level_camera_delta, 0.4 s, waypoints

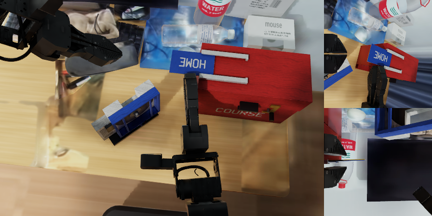R 67 634 293, -3 0 100, 0 -100 0, 22. L -107 562 323, 70 71 11, 15 0 -99, 2. Camera 835, 0 94 33, 100 0 0

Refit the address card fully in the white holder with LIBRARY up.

R502501522500505500478 L500500500500500500499
